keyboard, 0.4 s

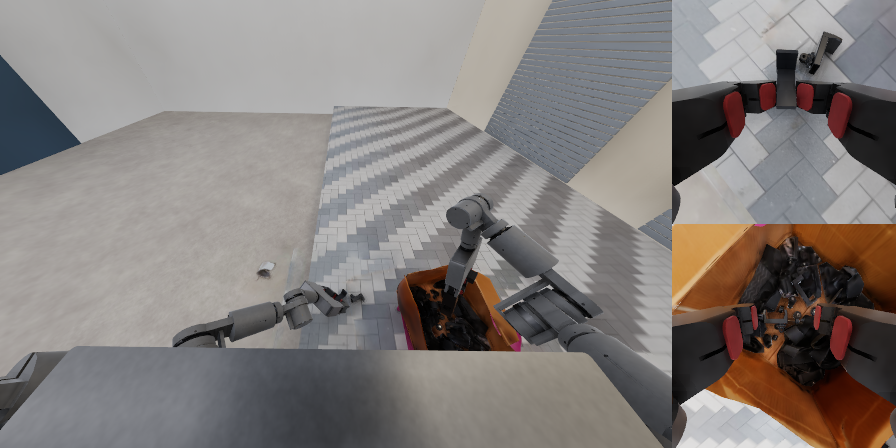R 486 757 334, 18 97 -19, -71 0 -70, 106. L 21 999 444, 36 86 35, 71 -1 -71, 9. Base. Camera 1032, 1 70 72, 100 -1 0

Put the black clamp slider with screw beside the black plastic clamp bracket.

L> d6 r1 w3 z50
